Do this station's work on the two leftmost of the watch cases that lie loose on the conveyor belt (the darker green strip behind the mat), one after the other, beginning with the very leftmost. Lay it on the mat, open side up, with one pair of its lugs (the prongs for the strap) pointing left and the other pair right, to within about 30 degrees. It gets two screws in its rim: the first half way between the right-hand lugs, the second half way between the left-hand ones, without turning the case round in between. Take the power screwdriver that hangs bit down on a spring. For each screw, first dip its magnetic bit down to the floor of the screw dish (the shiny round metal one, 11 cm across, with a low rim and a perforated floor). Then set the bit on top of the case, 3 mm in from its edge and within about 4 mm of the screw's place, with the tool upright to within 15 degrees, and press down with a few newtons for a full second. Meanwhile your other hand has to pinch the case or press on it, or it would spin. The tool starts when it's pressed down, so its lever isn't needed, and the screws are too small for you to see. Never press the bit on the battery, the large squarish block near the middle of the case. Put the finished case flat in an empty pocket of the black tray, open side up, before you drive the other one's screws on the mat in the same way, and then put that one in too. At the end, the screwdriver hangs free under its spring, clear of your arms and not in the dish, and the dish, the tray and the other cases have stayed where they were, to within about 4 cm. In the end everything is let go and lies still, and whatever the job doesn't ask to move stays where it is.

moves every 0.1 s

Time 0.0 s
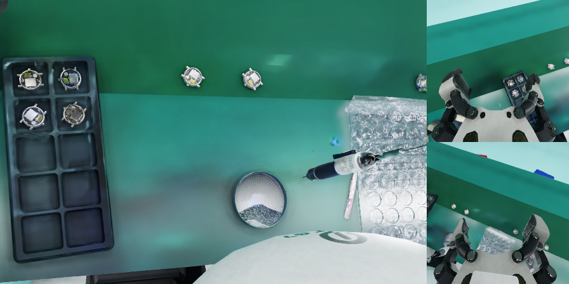C569 R661625337461557572588502547121e676627226 L468651330519559578597500476120e477646208

R499504496501499501500 L504502500500502501500
R497508492501498501500 L509505500499504501500
R494516483502496502500e497504477 L518511500498508502481
R492521477503494503500e494507468 L525515499497511504481
R495521480501496503500 L520511500498508503488
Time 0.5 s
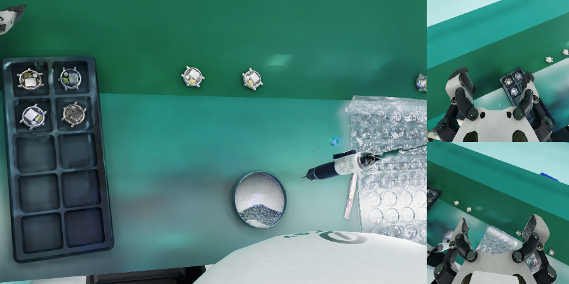C569 R659631330454554571585503553121e674629218 L476656329526562574594503465103e476645208

R495520481502496503471 L520510501499508503500
R493520477503494503471 L524513501498511504500
R493525474503494504481 L528515500497512504500
R496515484502497503500 L516509500498507502500
R496516484501497503500e495500481 L517509500498508502500
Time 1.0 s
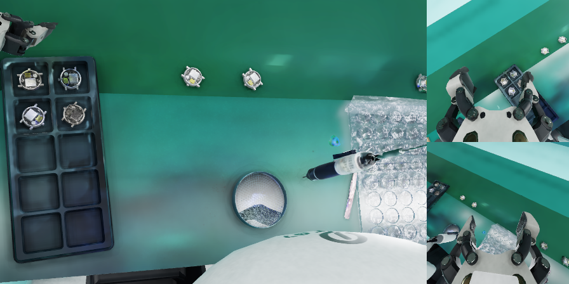C569 R656641320445547568579504561092e667635209 L487662330534566567586506450102e475645210

R493519478503494503500e493500476 L523513500498511504500
R493528472502494503500 L528515500498512504500
R497518483501498503500 L517509501499507502500
R497516484501498503500 L517508501498507502500
R494520479503494503500e516473471 L522512500498510504500e488495511
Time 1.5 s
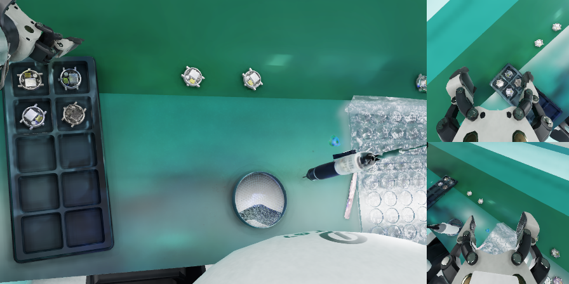C569 R653649310436540566573505568092e664635200 L498668330541570558576509436102e473644214

R494526474503494504500e536446464 L527515500498512504500e486494513
R494523478500494501500e531453475 L516510500498508503500
R492528473499494502500e525458483 L517509501498508503500
R492529471500493503500 L523512501498510504500
R492532469500493503500 L527515500498512504500e491494517
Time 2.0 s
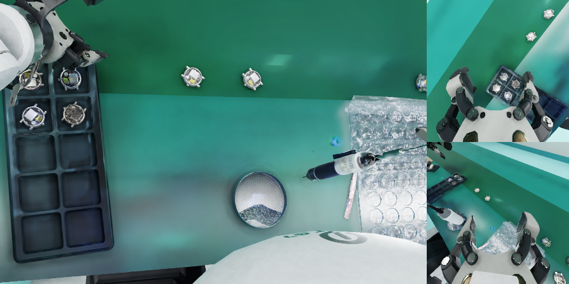C569 R650660299428533561565504575092e675617190 L510674330546575548563510423102e470643220

R495520481500496502500 L517509500499508502500e486492512
R495519482500496502500e506489500 L515509500498508503500
R493520478503494503500e506491501 L523513500498510504500
R492528472502493503500 L529514500498512504500
R495518483500496502500 L518508500498507502500e491492516
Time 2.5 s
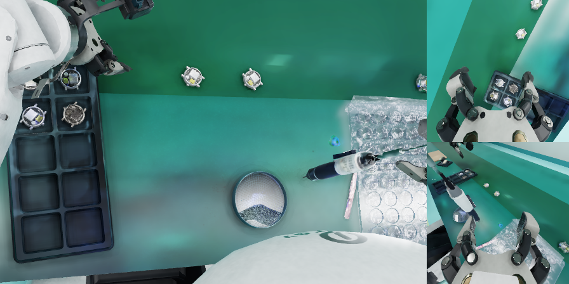C569 R647670289421528555558503582092e677613189 L520680329549579538550511414102e469641227

R495516485501497503500e507492506 L516508501498507503500e489490518
R492520479503495503500e512489511 L519514501498511505500
R490530470501493503500 L528515500498512504500
R494518482500495502500 L518508501499507502500
R492517486501496502500e509495516 L518508501499508502500e496490520
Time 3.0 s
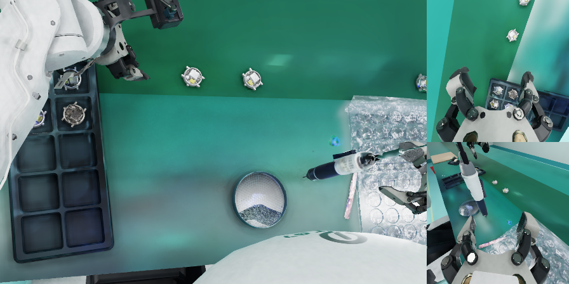C569 R644680279416522549551503586092e679612193 L531686329550582527534510407102e470638237

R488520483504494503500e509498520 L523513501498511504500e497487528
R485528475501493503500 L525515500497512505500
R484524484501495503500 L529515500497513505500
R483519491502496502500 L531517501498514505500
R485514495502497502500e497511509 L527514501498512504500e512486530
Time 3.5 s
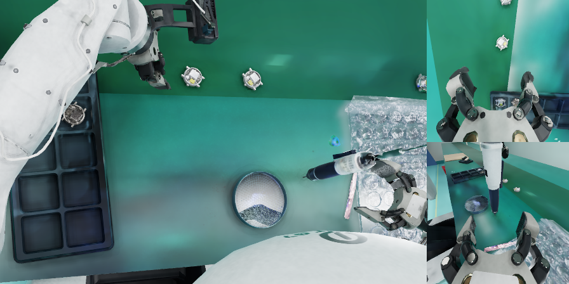C569 R637690271411517542543501590092e680616199 L544693329548587513513508401102e475635249

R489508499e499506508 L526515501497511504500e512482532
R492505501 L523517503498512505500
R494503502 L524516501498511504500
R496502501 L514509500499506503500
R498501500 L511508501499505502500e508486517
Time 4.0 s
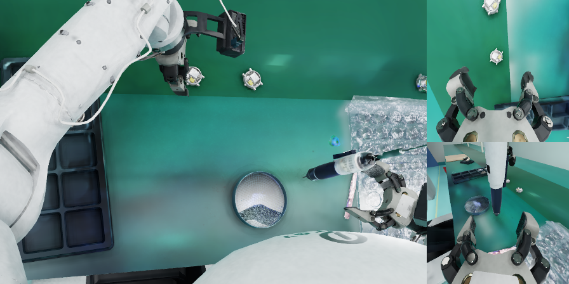C569 R634693271410515541542501591092e679618201 L557701328544590501495504400102e485629261

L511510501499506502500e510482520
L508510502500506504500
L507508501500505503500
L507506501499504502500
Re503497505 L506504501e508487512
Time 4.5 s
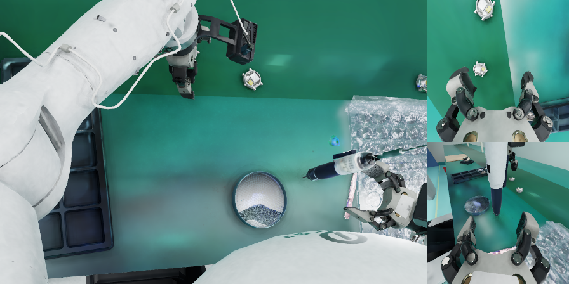C569 R634693271410515541542501591092e679618201 L562705328542591496486502401102e491623268

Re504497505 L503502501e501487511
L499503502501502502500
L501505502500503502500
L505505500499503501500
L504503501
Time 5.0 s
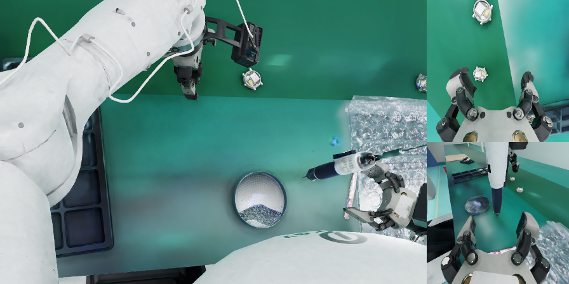C569 R633693271410515541541501591092e680617202 L564707328540591494483501401102e494620271

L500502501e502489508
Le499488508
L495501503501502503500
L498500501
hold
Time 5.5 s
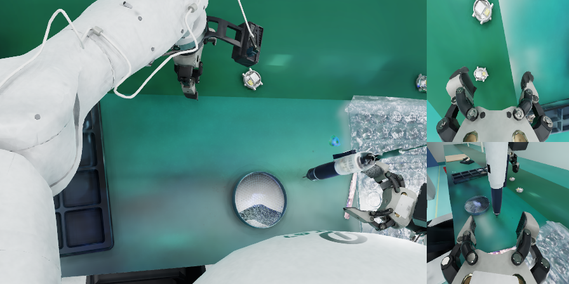C569 R634693271410515541542501591092e680617202 L564707328539592493482501402102e495617273

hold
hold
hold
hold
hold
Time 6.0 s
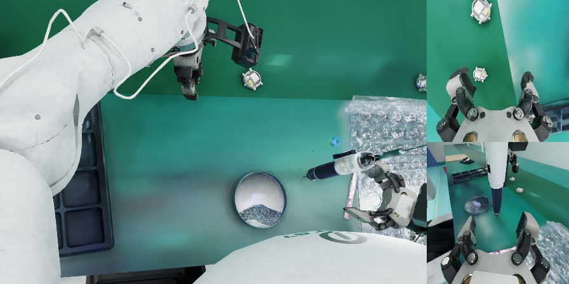C569 R634693271410515541542501591092e680617202 L564708328539592493482500402102e495617273

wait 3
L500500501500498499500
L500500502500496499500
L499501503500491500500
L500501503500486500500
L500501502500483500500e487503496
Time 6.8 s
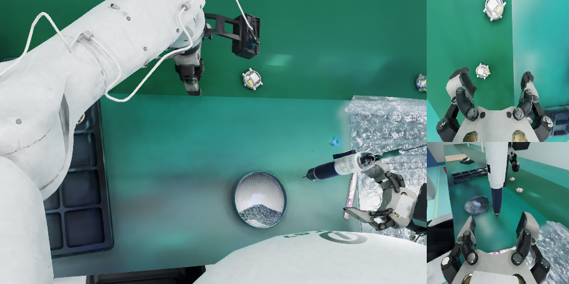C569 R634693271410515541542501591092e680617202 L564707331539592499495501400102e492618272

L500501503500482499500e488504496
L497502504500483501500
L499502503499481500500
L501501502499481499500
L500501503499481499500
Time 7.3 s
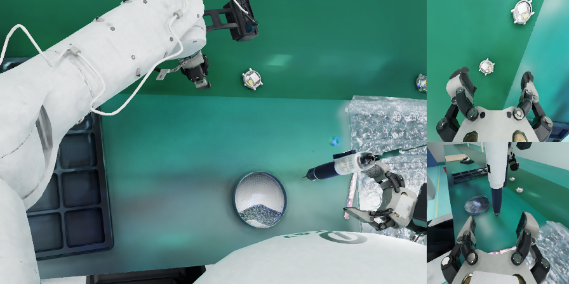C569 R634693271410515541542501591092e680617202 L562707335537592515533502406102e488621269

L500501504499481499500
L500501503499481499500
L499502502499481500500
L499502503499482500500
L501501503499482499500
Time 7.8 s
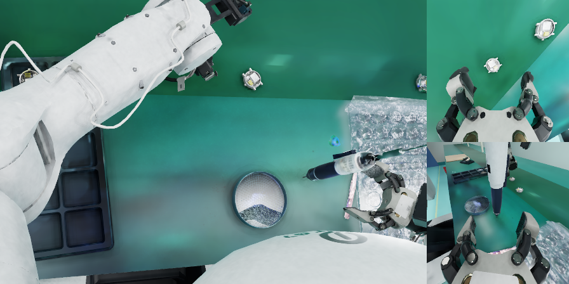C569 R634693271410515541542501591092e680617202 L560708338530592526562502421102e488625266

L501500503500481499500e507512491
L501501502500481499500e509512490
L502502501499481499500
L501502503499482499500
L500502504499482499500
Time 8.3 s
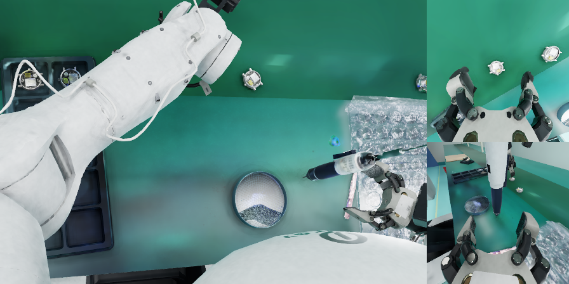C569 R634693271410515541542501591092e680617202 L559708341519591536587501450102e493629263

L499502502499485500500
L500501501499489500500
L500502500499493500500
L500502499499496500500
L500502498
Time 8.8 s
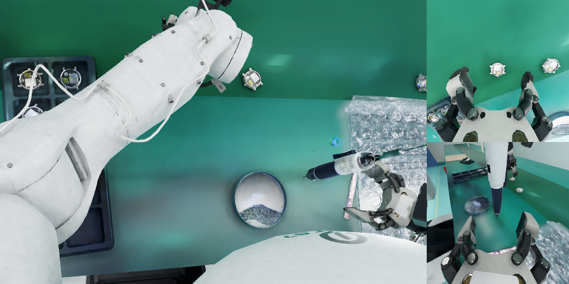C569 R634693271410515541542501591092e680617202 L559708342514592538593501464102e497630262

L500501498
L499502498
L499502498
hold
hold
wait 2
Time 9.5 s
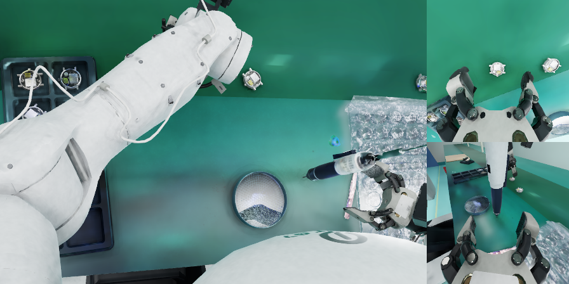C569 R634693271410515541542501591092e680617202 L559708342513592537593501464102e497630262

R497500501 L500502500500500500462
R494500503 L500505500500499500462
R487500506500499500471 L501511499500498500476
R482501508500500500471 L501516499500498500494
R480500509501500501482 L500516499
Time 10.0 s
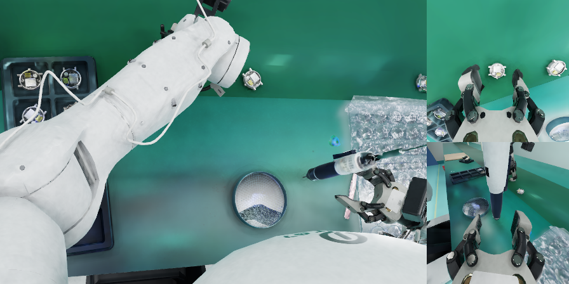C569 R629694274410516541541501591067e679618202 L559712342513592538594501466065e499631261

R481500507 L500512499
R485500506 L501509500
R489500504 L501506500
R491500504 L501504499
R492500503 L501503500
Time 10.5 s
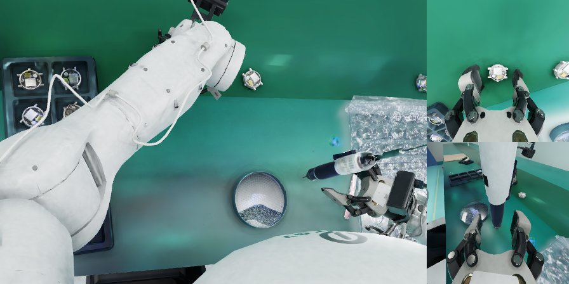C569 R622694277410515540541500591064e677622202 L559716342512592538594501466065e501631261

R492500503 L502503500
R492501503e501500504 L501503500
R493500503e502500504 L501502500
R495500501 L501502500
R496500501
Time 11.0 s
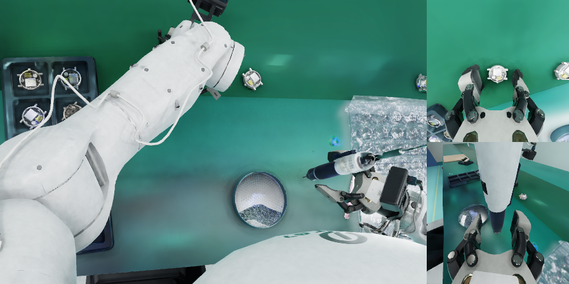C569 R619694278410515540541500591064e677622203 L559717342512592538594501466065e502631261

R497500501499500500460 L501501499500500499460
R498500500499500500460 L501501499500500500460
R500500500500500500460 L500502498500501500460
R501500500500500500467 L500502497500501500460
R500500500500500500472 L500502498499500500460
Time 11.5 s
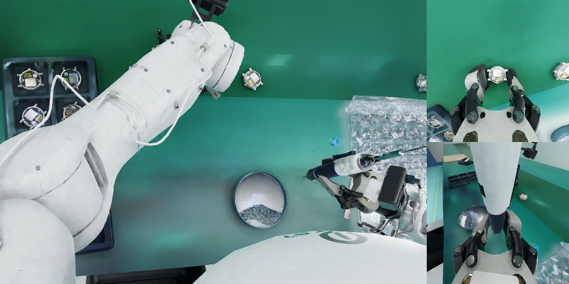C569 R618694278410515540541501591029e677622203 L559717342513591539594501466041e502631261

R500500500500500500472 L500502498499500500460
R500500500500500500472 L500502498
L500502498
L500502498
L500502498
L500502498
L500502498
L500502498
L500502498
L500502498
L500502498
L500502498
L500502498
L500502498
L500502498
R500498500 L500499498
R500495500 L500495497
R500489499 L498487491500498500490
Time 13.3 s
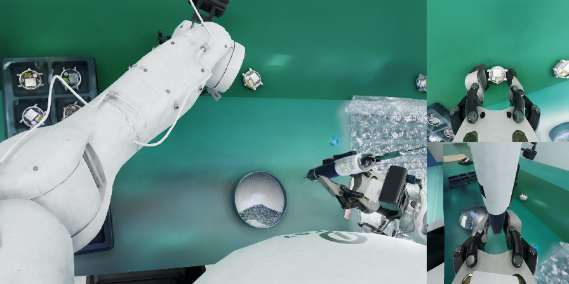C569 R618693278410516540541501591029e677622203 L559717341513592537594501466041e501631261

R499484499 L497479486501496500490
R492485495501501501490 L498482476501495499490
R486489491502501502490 L497487470501493499490
R486493490 L498492472501494500490
R482496488502500502490 L498495472501495500490
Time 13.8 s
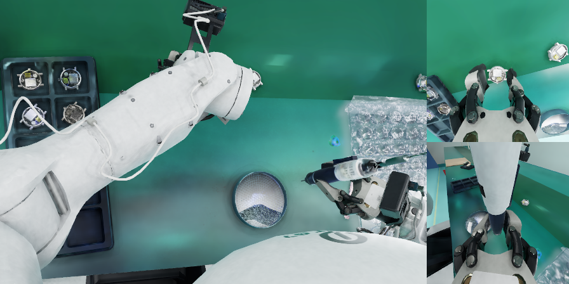C569 R613688275410513541542499591029e678618199 L556710328507592539598501478041e491636254

R477497485504501503490 L496497468501493499490
R472498480503501504490 L495499465500492499490e492517470
R473499481502501504490 L496499464500493500490e496518466
R475500482502501503490 L497499463500492499490
R476500483502501503490 L496498464500492499490
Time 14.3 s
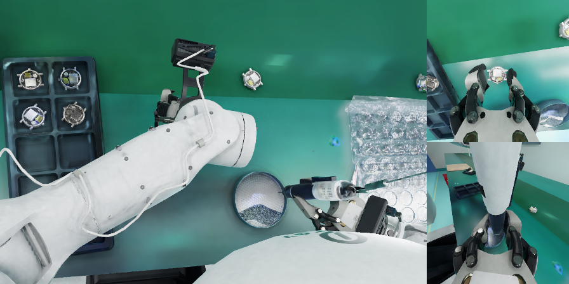C569 R601687267411506544544496590029e674620193 L553710309501592540600502493041e487643240

R480499486502500503490 L495499465500492499490
R485499489 L496501463500491498490e513517444
R491500493 L498502472499493498490e513512455
R495500496 L500508480499496498490
R498501498 L497510489501496500490
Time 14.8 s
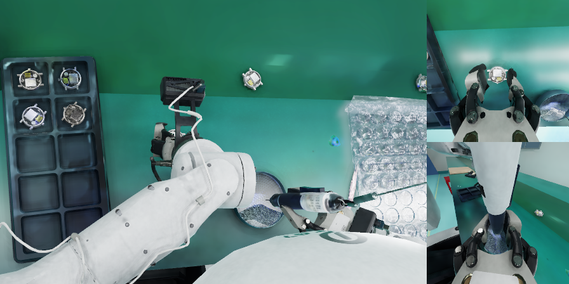C569 R596687263410504544544496590029e672622191 L551712296498592540600501504041e491648221

L498512492
L500510499e517503478
L500506502e520503477
L499506499
L498503502
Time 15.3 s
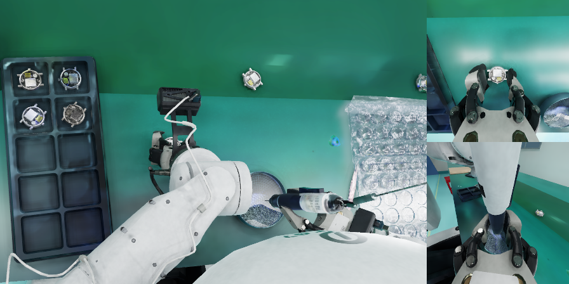C569 R596687263410504544544496590029e672622191 L551717294497592539600501505041e497649213

L498500503e512500488
L498500502500500500522e511500488
L499500499499499499522
L499500500500499500518
L498499501
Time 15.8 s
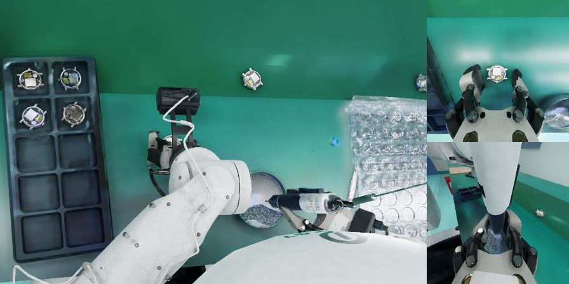C569 R596687263410504544544496590029e672622191 L551717294497592539600501505061e499649211

L499499502
L499499502
hold
hold
hold
L501498500500504500500
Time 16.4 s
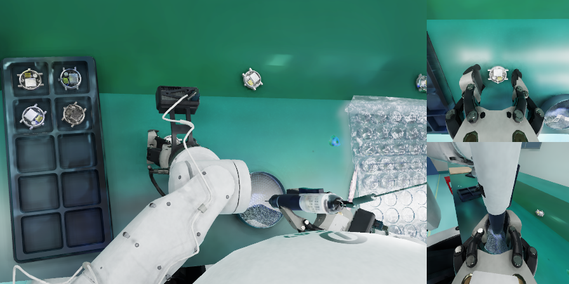C569 R596687263410504544544496590029e672622191 L550717294497592540600501504061e499649210

L501496500500507500500e506499488
L500497500500511500500e502499488
L501500497499513499500
L499500500500515500500
L499499501500515500500
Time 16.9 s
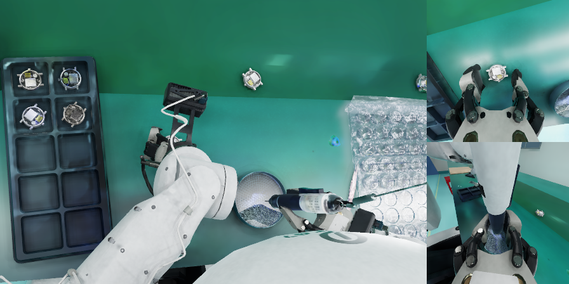C569 R596687263410504544544496590029e672622191 L551716294505592539599501484061e497649208

L500498502500516500500
L500498502501516500500
L500498503501516500500
L500498502501516500500
L500498503503516500500
